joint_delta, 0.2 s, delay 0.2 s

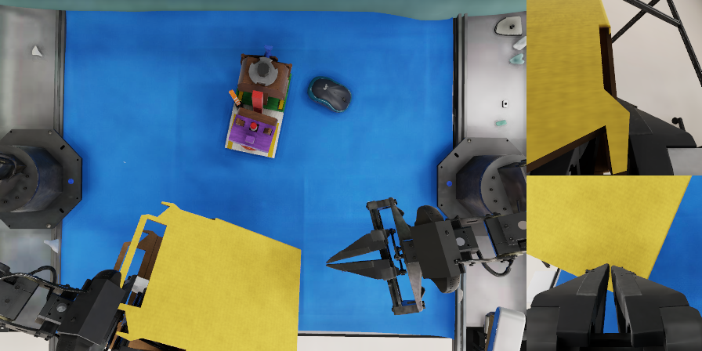R joints 20 -29 57 27 -7 -10, -114 -119 230, -26 89 -38, 95 18 -24, 0. L joints -40 -19 46 -45 -11 1, -243 123 256, -48 -81 -33, -76 20 62, 3. Camera 3 -3 722, 2 0 -100, 2 -100 0

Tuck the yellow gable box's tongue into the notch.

R400515290331875605501 L615500343683871368497
